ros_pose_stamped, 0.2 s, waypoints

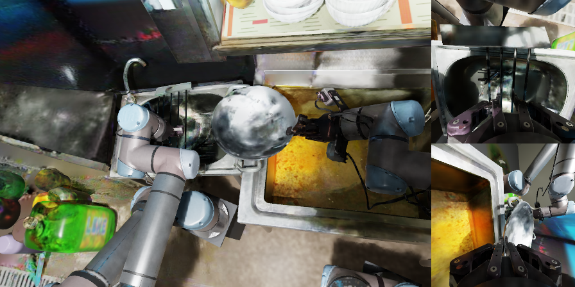R 314 106 202, -10 77 -63, -7 62 78, 6. L 209 507 81, 20 10 -97, -43 90 0, 36. Camera 0 1 1023, 23 33 -91, 41 -89 -22
right_pose: {position: {x: 0.3138, y: 0.1057, z: 0.2024}, orientation: {x: 0.056, y: -0.900, z: -0.432, w: 0.029}}
right_gripper: {position: 0.0060}
left_pose: {position: {x: 0.2095, y: 0.5072, z: 0.0813}, orientation: {x: -0.221, y: 0.969, z: 0.027, w: 0.110}}
left_gripper: {position: 0.0359}

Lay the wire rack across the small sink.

right_gripper: {position: 0.0004}
left_pose: {position: {x: 0.2180, y: 0.4993, z: 0.0672}, orientation: {x: -0.220, y: 0.969, z: 0.027, w: 0.109}}
left_gripper: {position: 0.0000}
